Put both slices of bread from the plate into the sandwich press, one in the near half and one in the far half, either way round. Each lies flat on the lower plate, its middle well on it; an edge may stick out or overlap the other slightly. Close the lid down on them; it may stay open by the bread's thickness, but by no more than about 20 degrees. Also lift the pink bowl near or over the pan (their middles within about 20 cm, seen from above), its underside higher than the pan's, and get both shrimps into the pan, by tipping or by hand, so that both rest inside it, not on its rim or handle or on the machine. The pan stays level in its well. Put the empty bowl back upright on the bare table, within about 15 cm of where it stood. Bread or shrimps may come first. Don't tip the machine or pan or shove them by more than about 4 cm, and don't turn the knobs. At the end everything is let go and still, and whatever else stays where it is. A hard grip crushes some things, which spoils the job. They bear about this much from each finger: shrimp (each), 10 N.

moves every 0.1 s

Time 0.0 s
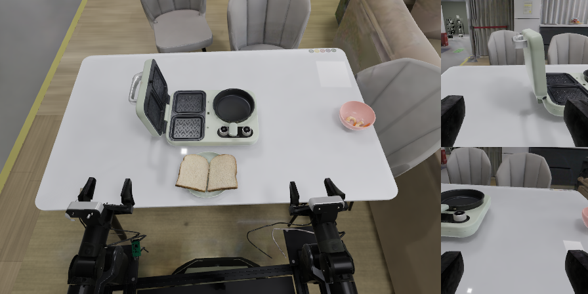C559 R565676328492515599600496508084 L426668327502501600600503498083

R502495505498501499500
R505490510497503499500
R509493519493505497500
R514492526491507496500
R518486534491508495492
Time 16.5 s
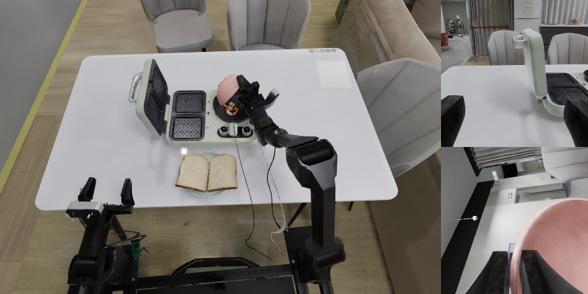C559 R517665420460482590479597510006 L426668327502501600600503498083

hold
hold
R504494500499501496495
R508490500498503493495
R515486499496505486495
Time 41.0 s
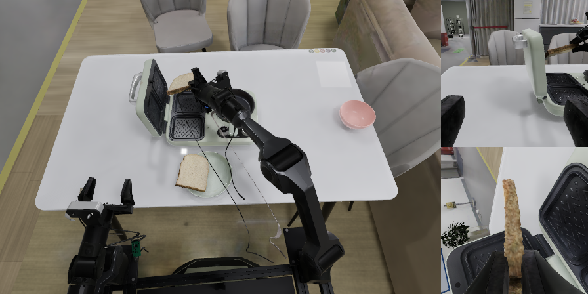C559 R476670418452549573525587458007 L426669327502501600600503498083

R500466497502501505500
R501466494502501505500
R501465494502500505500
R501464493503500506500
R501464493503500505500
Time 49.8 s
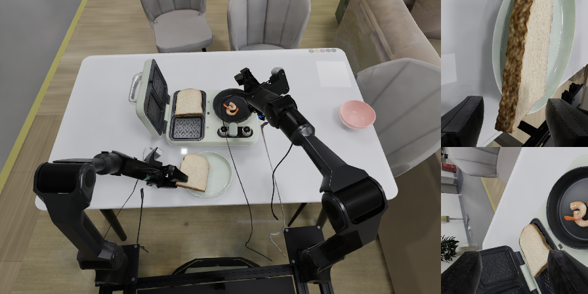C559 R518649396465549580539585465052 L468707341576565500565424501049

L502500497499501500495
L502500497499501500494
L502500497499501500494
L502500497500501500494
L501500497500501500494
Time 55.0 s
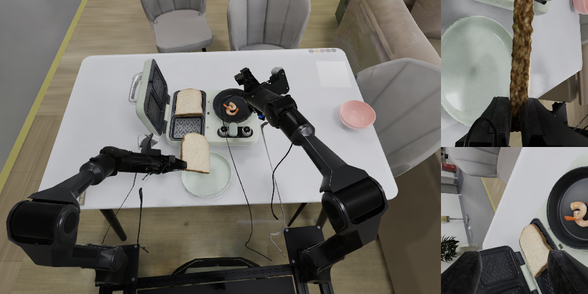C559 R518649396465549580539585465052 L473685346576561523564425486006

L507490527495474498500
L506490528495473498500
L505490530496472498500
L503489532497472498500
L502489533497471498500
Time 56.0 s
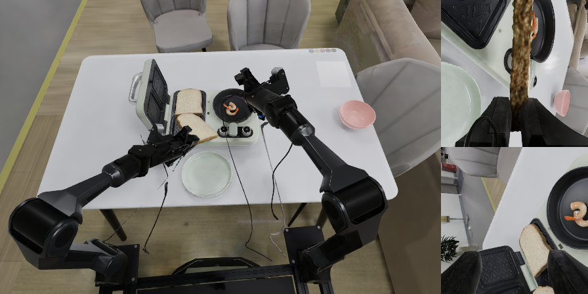C559 R518649396465549580539585465052 L482677366552557563546419536006

L494492533503472499500
L495491531504473498500
L495490530505472497500
L495487530508473497500
L495484530510474498500
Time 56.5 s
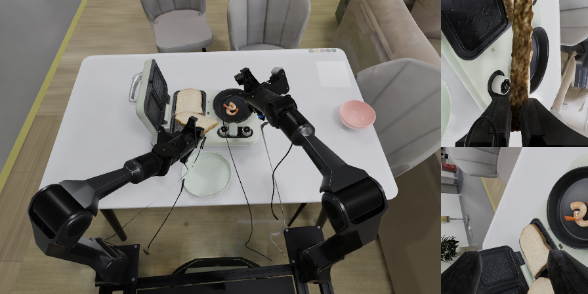C559 R518649396465549580539585465052 L486677374534556575523417551006

L492483530511473497500
L491482528511475497500
L489481523511480499500
L488480521511483500500
L488479520512484501500
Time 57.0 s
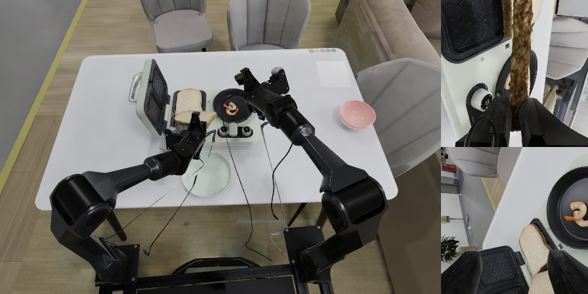C559 R518649396465549580539585465052 L488677380519553583502416554006

L488479520512484501500
L488478518512486502500
L488477517512487502500
L488476518513486502500
L487476516512489504500
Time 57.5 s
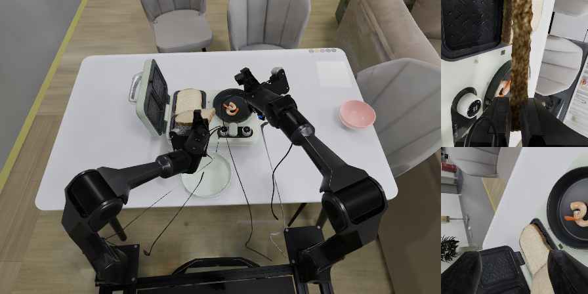C559 R518649396465549580539585465052 L489678383511551585490415552006

L486476513512492505500
L485476511512495506500
L485475510512496507500
L486475510512496508500
L486475510512497508500
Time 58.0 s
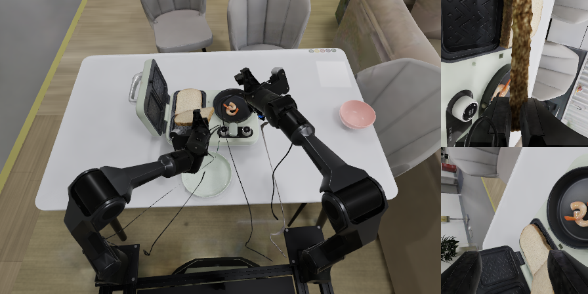C559 R518649396465549580539585465052 L488678384507550586487415550006

L487476509511497507500
L491480508509498506500
L493483506507499504500
L496487504505500503500
L498492502503500502500
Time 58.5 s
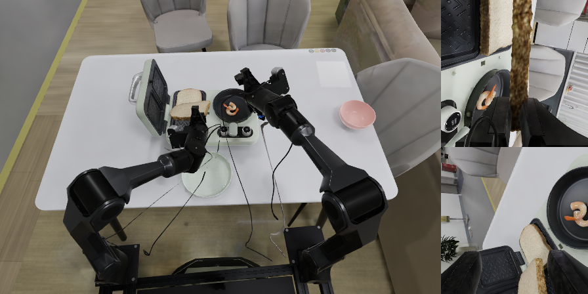C559 R518649396465549580539585465052 L486673386503544590491411544006

L498496501
L499499501
hold
hold
hold
hold
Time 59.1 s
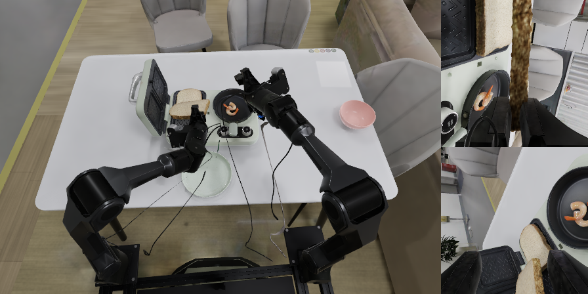C559 R518649396465549580539585465052 L486672386503543590492410543006

L500507500499500501500
L500514501498500502500
L501525502497500505500
L501537502495500507500
L501541501494499507500
L500540500494499507500
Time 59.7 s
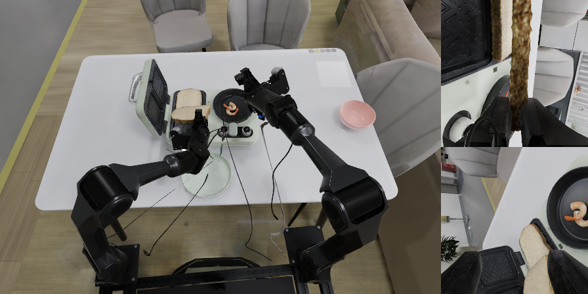C559 R518649396465549580539585465052 L486681387500547588498412547006

L499533499495499505514
L500526499496499504500
L500518499497499502516
L499513499498499501509
L500509500499499501522
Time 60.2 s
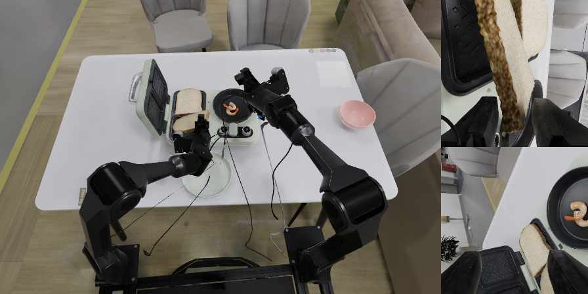C559 R518649396465549580539585465052 L486688387498550587502413550031

L500508501499499500518
L500507501499499500517
L499507500499499500510
L499506494499500500505
L500505489498501501500
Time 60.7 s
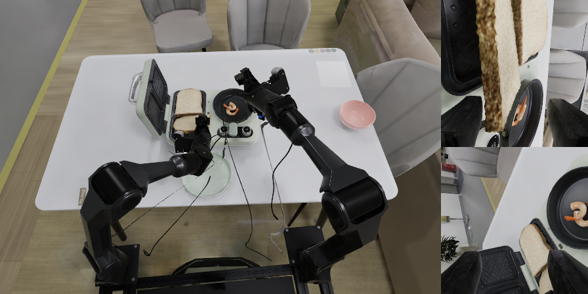C559 R518649396465549580539585465053 L487688387498549587503413549053

L497504478498502501500
L494501470499504501500
L482496469502504501500
L471493473505504500500
L472495481505502500500
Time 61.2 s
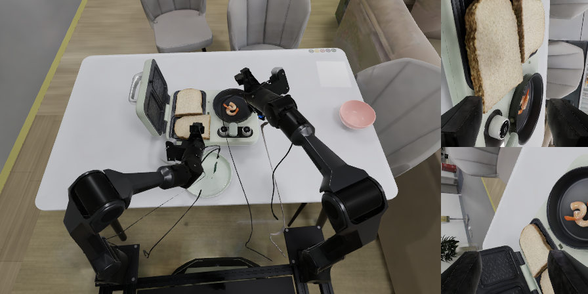C559 R518649396465549580539585465053 L482685377505547588507412546053

L468496487506501499500
L461495490507500499500
L453495491508500498500
L464497494506499499500
L464497495506499499500
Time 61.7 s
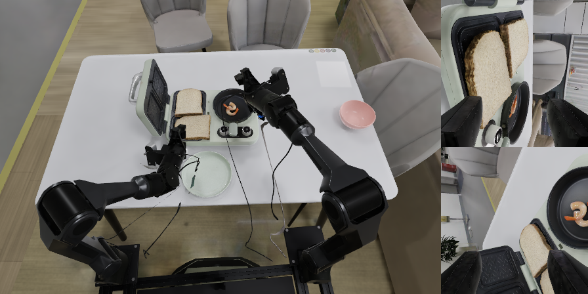C559 R518649396465549580539585465053 L470680373510538592507408537053

L460496494507499499500
L452495493508499498500
L464498495506498498500
L464496496506498498500
L460495495507498498500
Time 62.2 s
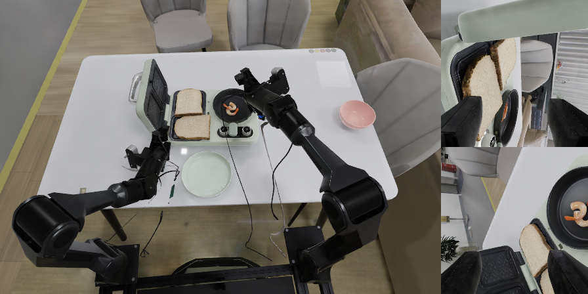C559 R518649396465549580539585465053 L457677370514530594507405529053

L455494494508497498500
L455493495508497497495
L455490497509497496495
L460491499508497495500
L462489504508497494500
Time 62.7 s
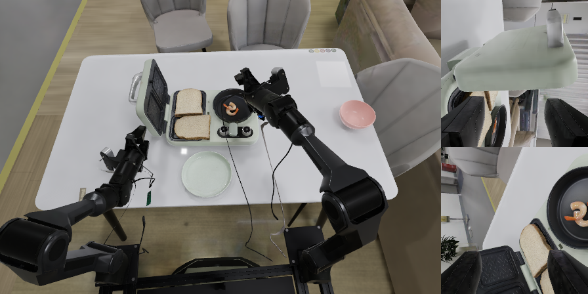C559 R518649396465549580539585465053 L441673368514521597506402520048

L461487509509496493500
L467489509507496493500
L472489512506498493500
L475491516505498492500
L477490519505498492500
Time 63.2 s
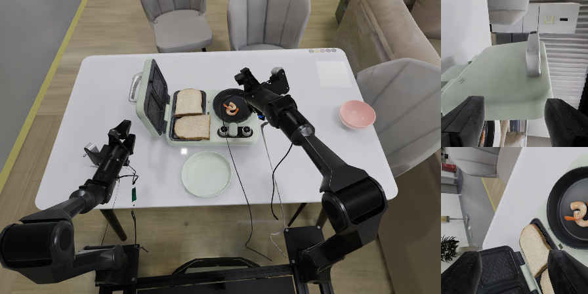C559 R518649396465549580539585465053 L430668371516513598504401513048

L482493515505497492500
L485494515504497492500
L486495515503497492500
L486495515503497492500
L487495514503497492500
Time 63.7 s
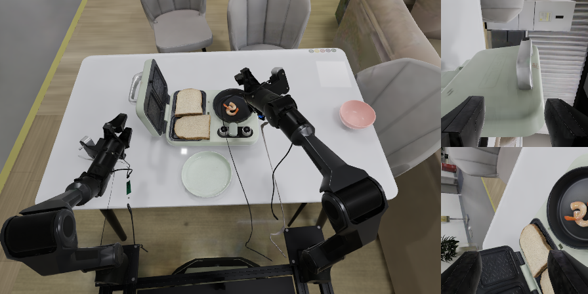C559 R518649396465549580539585465053 L428666375518511598504401510048

L488496513503496492500
L489496513503496492500
L489496513503496492500
L489496512503496492500
L489497509503496492500
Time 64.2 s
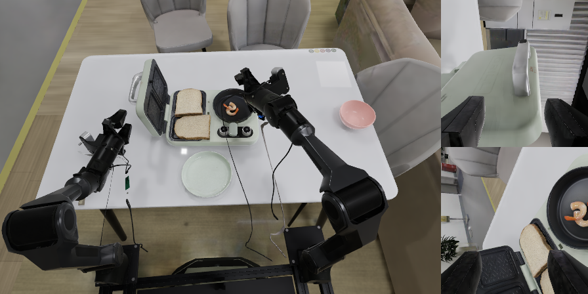C559 R518649396465549580539585465053 L427665378519510598503401510048

L489497507503496492500
L490498506503496492500
L490498506503496493500
L490498506503495493500
L490497506503495492500
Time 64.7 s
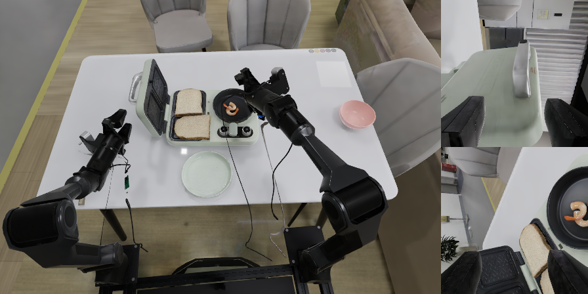C559 R518649396465549580539585465053 L427665379520510598502400509048

L491497504503495493500
L493497503502496495500
L495498502501498497500
L498500500
hold
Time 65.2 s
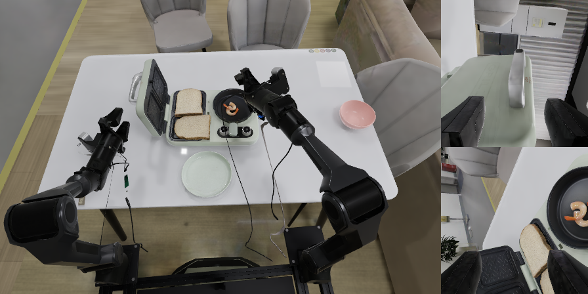C559 R518649396465549580539585465053 L424664380516506598496400507048

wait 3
L501499505
L501497509501501501500
L503496517
L504495522501502501500
L506495526502503501500
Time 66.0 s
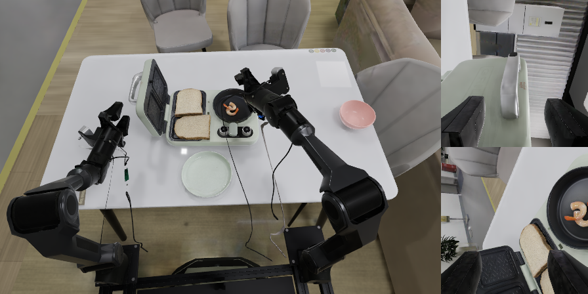C559 R518649396465549580539585465053 L424662386517504599496400505048

L507496528501504501500
L509497527501504501500
L510496526501504501500
L510497521501503501500
L509498517501503501500
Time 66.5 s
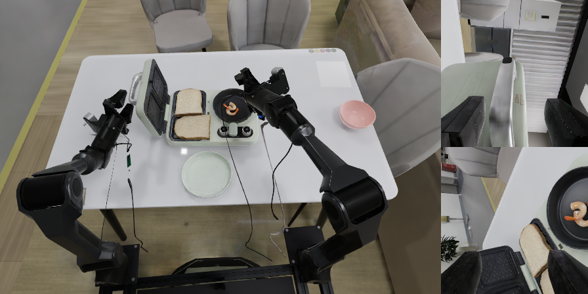C559 R518649396465549580539585465053 L426662397520501598496400502048

L508498509
L506498503
L505496500500501501495
L505496499500501501495
L505496499500501501490
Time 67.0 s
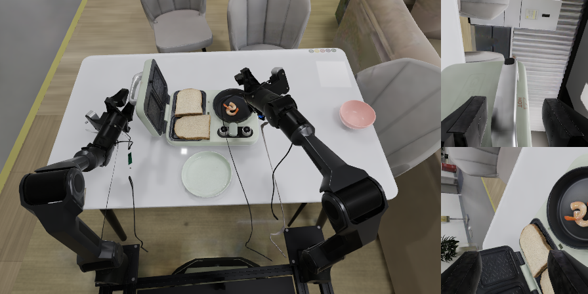C559 R518649396465549580539585465053 L426663399521502598496400502042

L505495499500501501490
L504496499500501501490
L503495499501501501490
L502494499501501501490
L502492499502501501490
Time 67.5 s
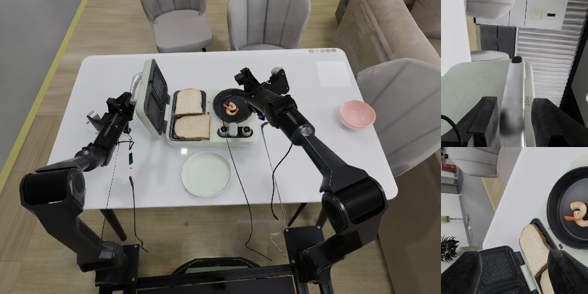C559 R518649396465549580539585465053 L427664399521505598497400506024

L502491499503501500490
L501490499504500500490
L501490499504500500490
L501490499504501500495
L501491499503501500495
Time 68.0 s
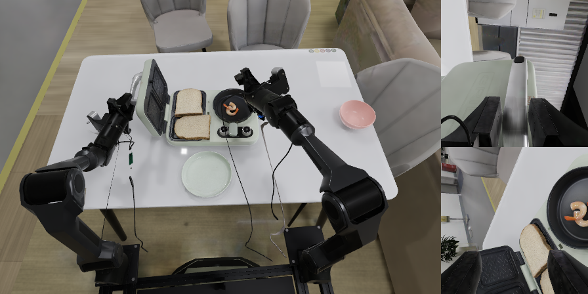C559 R518649396465549580539585465053 L427665399521506598498400506021

L507488500503501504495
L513486500503501508505
L523483500503501515500
L531482501503501520500
L536482501503502524500
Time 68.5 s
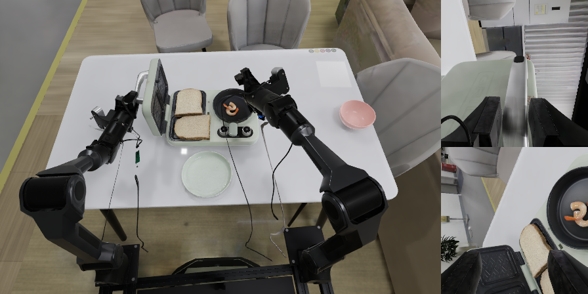C559 R518649396465549580539585465053 L433662399521509597514401506021

L539483501503502526500
L541485501503502527500
L542487501503502528500
L542491501503503528500
L542493501502503528500
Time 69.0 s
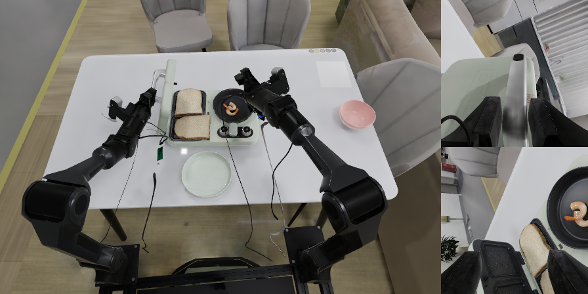C559 R518649396465549580539585465053 L446659399519516597544411506021

L542496501502503528500
L543499501501503529500
L543503501501504529500
L544506500501505530500
L545509500500506530500
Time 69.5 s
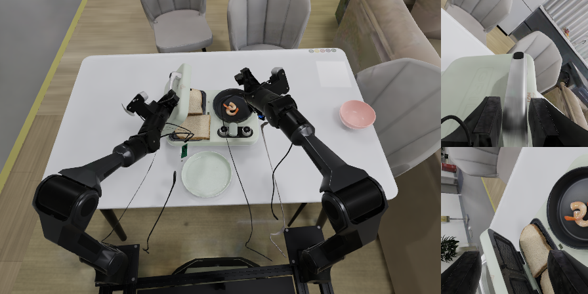C559 R518649396465549580539585465053 L462662399514524596574433506021

L547511500500507531500
L548515499500507532500
L548517499500508532500
L546518499500508531500
L543517499500509529500
